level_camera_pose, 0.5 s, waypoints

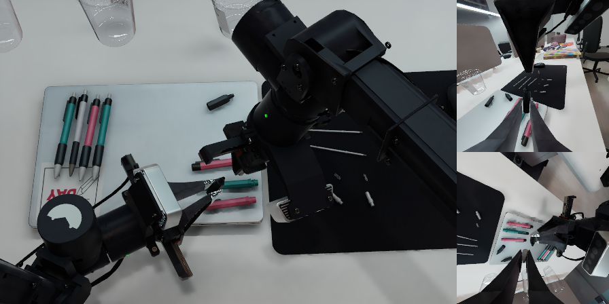R 1 692 322, -38 92 -7, -82 -37 -44, 9. L -40 744 311, 87 8 48, 47 13 -87, 12. Camera 849, -2 90 44, 100 2 0
R500673330462592493418463456009 L490686328587508548547513413012

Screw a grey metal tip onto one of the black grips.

R498673330461592493422463450000 L490686328587507548547514413000
